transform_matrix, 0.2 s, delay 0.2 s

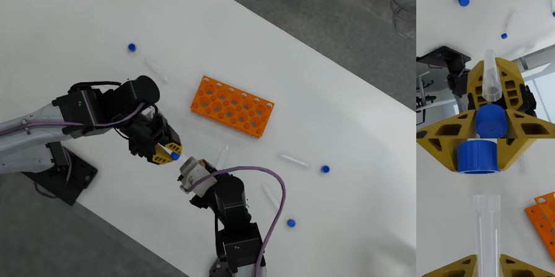R 195 -24 169, 23 76 -61, 97 -18 14, 13. L 196 34 217, -7 -80 -59, 91 -29 29, 20. Camera 211 -50 971, 8 5 -100, 55 -84 0
right matrix: 0.008 0.974 0.226 0.195 0.626 -0.181 0.758 -0.024 0.780 0.135 -0.611 0.169; gripper: 0.013
left matrix: 0.399 0.915 -0.066 0.196 0.522 -0.286 -0.804 0.034 -0.754 0.286 -0.591 0.217; gripper: 0.020

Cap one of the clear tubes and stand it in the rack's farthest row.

right matrix: 0.010 0.974 0.227 0.195 0.625 -0.183 0.759 -0.024 0.780 0.134 -0.611 0.169; gripper: 0.000
left matrix: 0.384 0.921 -0.059 0.201 0.548 -0.279 -0.788 0.034 -0.743 0.271 -0.612 0.208; gripper: 0.008
